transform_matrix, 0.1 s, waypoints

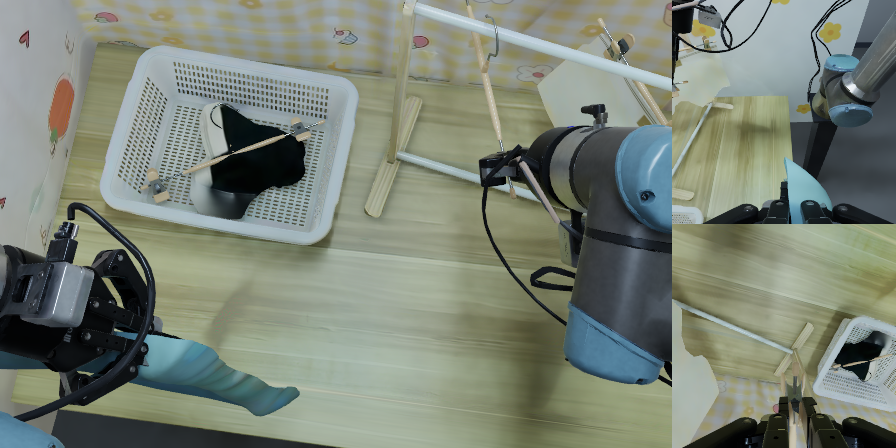R 473 -108 414, 37 22 -90, -30 95 11, 14. L 214 200 531, -4 -64 -77, -100 5 2, 6. Camera 124 40 1255, 29 4 -96, 12 -99 0
right matrix: -0.878 -0.299 0.373 0.473 -0.227 0.948 0.225 -0.108 -0.421 0.113 -0.900 0.414; gripper: 0.014
left matrix: -0.025 -0.999 -0.042 0.214 -0.769 0.046 -0.638 0.200 0.639 0.016 -0.769 0.531; gripper: 0.006

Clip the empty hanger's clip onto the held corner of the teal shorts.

right matrix: -0.878 -0.301 0.373 0.473 -0.231 0.947 0.223 -0.108 -0.420 0.110 -0.901 0.415; gripper: 0.000
left matrix: -0.024 -0.999 -0.043 0.215 -0.769 0.046 -0.638 0.200 0.639 0.017 -0.769 0.531; gripper: 0.000
